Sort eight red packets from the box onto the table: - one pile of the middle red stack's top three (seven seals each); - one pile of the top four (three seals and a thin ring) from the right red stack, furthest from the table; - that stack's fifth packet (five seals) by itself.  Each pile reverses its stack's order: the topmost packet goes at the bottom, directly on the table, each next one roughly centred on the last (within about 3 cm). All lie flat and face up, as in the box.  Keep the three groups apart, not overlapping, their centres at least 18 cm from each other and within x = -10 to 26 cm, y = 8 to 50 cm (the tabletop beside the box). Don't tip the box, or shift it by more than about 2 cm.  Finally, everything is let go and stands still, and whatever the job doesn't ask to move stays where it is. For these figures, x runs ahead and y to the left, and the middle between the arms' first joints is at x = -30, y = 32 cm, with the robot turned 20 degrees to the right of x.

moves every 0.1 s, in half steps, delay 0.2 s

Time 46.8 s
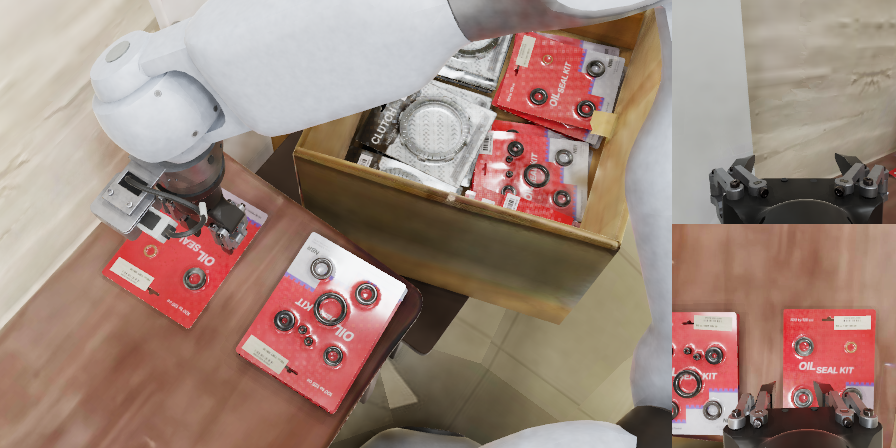C569 R469693323497600496417499555044e550574325 L398678258459527587590498543090e486685130

R612460578503536499500
R612468581504540500500
R616484578503540499500e596476474
R616492578503540499500e584476470
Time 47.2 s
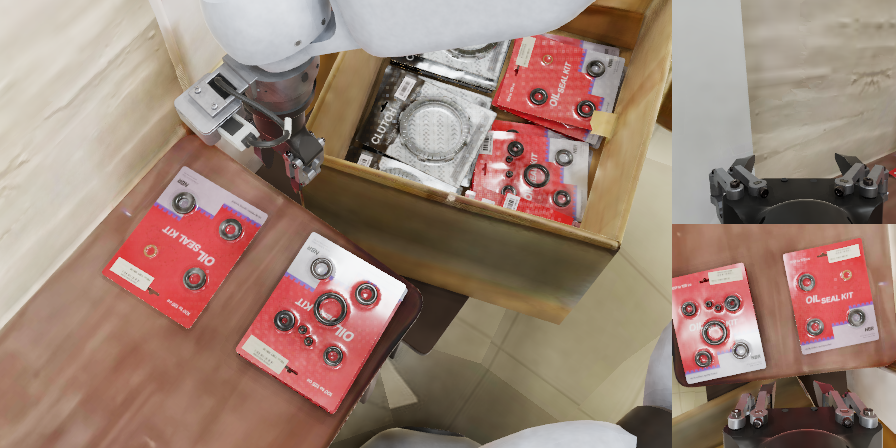C569 R491684339496600499433498574044e572569324 L398678258459527587590498543090e486685130

R618514579503542499500
R617532577503542499500
R614550570503542499500e556510492
R610554570503542499500e541506490
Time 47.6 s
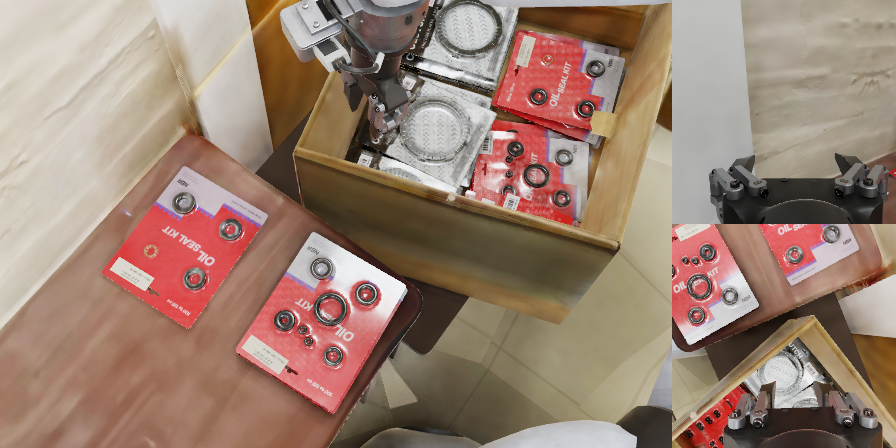C569 R515686355497600502457496590044e589568321 L398678258459527587590498543090e486685130

R614562567501542498500
R611566568503542499500
R606570568504542498500e524524510
R604574564502542497500e506520513
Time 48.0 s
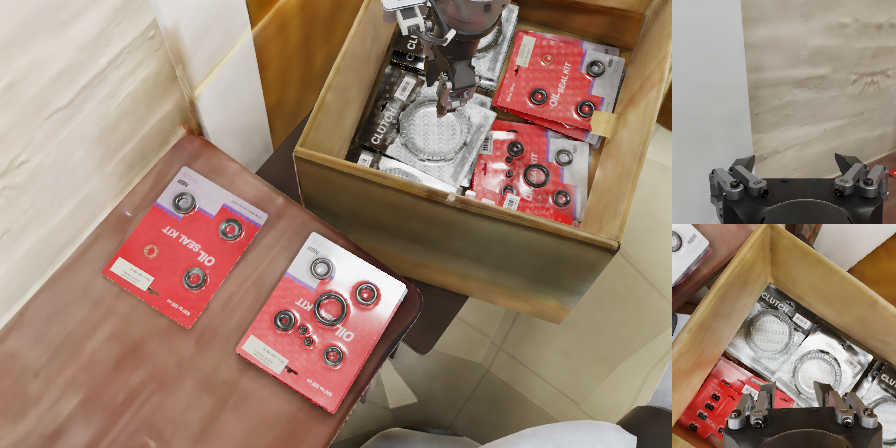C569 R537698369498600506485494599044e599573322 L398678258459527587590498543090e486685130

R609576567502540497500
R607578566501538498500
R606580565501532498500e498538527
R603580565501528498500e482534529
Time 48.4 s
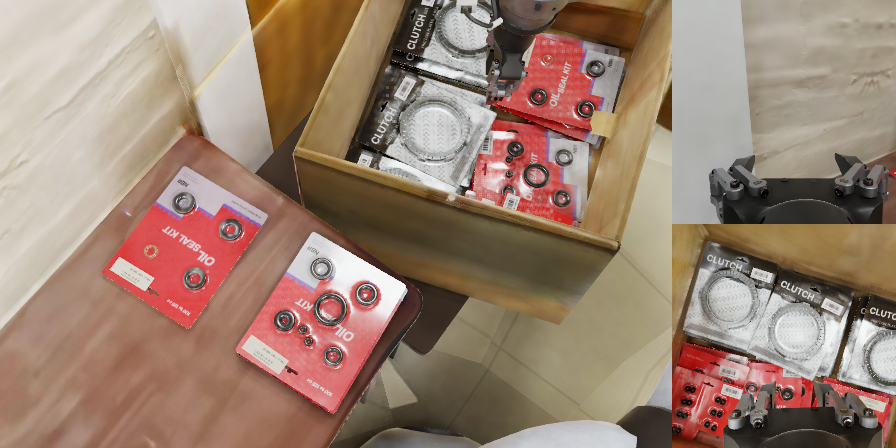C569 R558713382501600507513493599044e603580325 L398678258459527587590498543090e486685130

R599572561502518497500
R589566554502512497500
R570554543501508498500e485536524
R554544535e482530522
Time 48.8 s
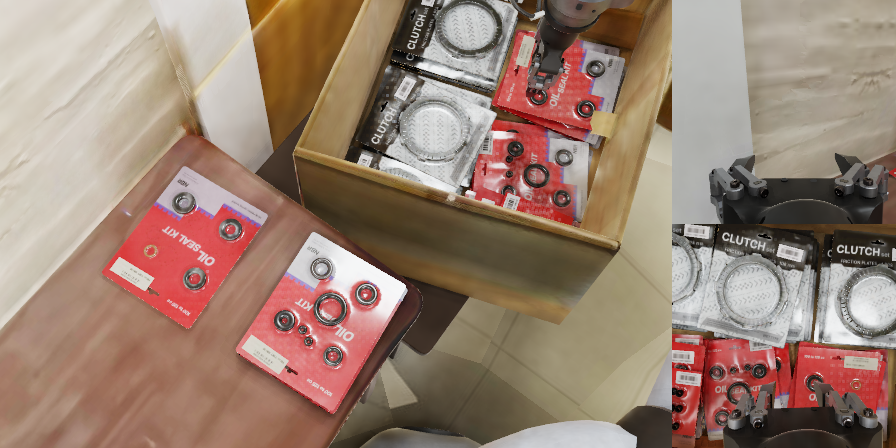C569 R577728393502600508527492596044e602588330 L398678258459527587590498543090e486685130

R539526524
R526516516
R511506509
R504502505
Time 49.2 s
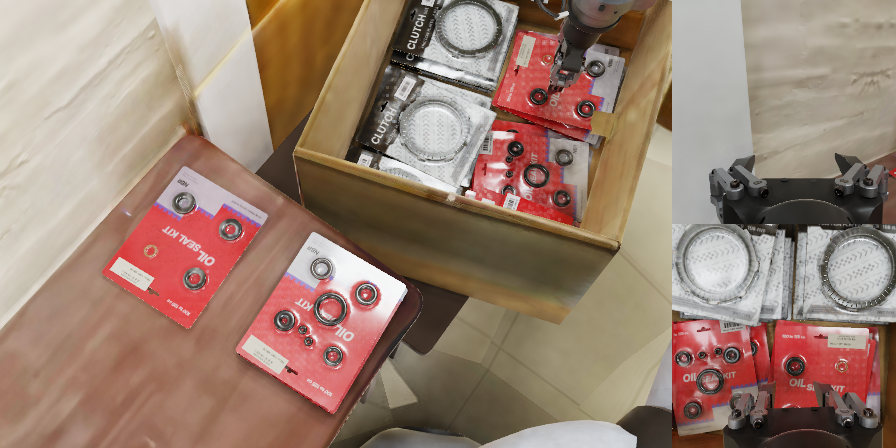C569 R584734398503600508528492596044e601593333 L398678258459527587590498543090e486685130

hold
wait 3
R494514501501500498500
R491526504502500497500
R486544503503500495500
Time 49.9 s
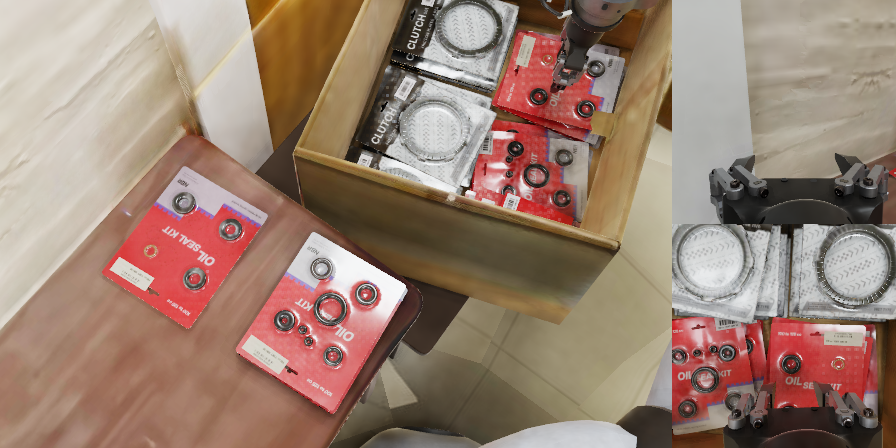C569 R585735399503600508528491595044e600594334 L398678258459527587590498543090e486685130

R485556505504500493500
R488554500504500493500
R494544501503502495500
R497528501
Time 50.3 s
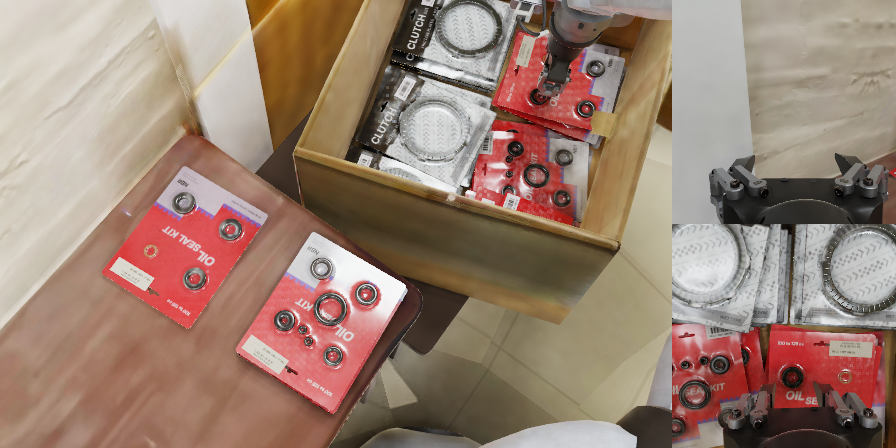C569 R582745399507599511528487595044e596599337 L398678258459527587590498543090e486685130

R500516500e481506507
R499506502e483498504
R503502502
R503500502
